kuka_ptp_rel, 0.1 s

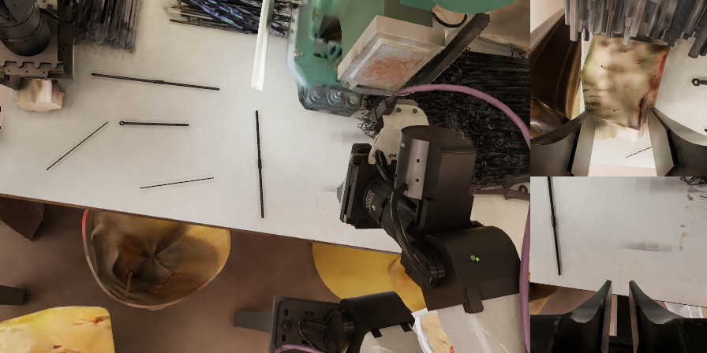R joints 16 42 35 -47 4 5, 186 -267 108, 59 9 -80, 16 -99 1, 17. L joints -24 105 67 -43 -5 -34, 294 174 20, 16 2 -99, 18 -98 1, 52. Camera 3 -16 703, 29 -21 -94, 10 -96 24

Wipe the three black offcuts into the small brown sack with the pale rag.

R: GRIP(18.1)
L: PTP_REL {A1 -2.48, A2 -1.52, A3 -0.90, A4 1.99, A5 -2.30, A6 -1.71}
L: GRIP(11.2)
